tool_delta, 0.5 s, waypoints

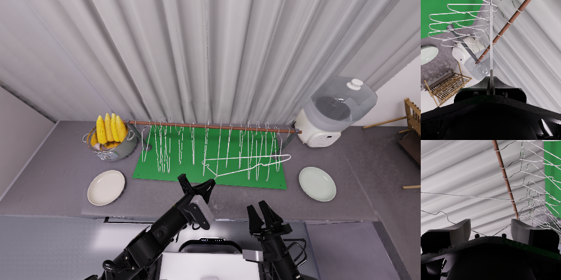R 149 514 64, -35 -6 94, -37 93 -8, 59. L -1 459 126, 64 28 72, -44 -63 64, 2. Camera 865, 0 85 53, 100 0 0

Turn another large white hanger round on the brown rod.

R500500501499500499501 L499496502500499618498
